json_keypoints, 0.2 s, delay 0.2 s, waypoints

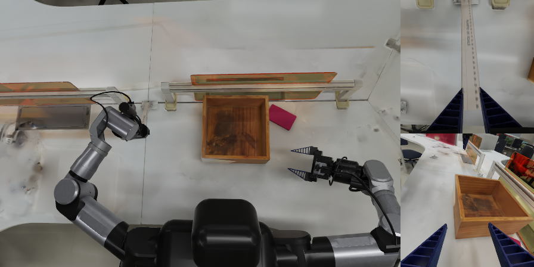R 312 -302 233, 25 91 -34, 96 -17 24, 71. L 417 328 221, 11 1 -99, 9 -100 0, 28. Camera 139 -10 1406, 24 6 -97, 1 -100 -6
{"right": {"points": [282.6, -411.2, 273.7, 268.9, -294.5, 222.2, 355.8, -310.0, 244.3]}, "left": {"points": [403.3, 326.5, 340.1, 418.6, 303.9, 220.9, 414.4, 351.3, 220.9]}}

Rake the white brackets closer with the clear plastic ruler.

{"right": {"points": [282.6, -410.5, 274.5, 268.4, -293.7, 222.7, 356.3, -309.4, 245.2]}, "left": {"points": [365.4, 323.0, 327.9, 379.1, 314.1, 208.6, 377.3, 334.1, 208.6]}}
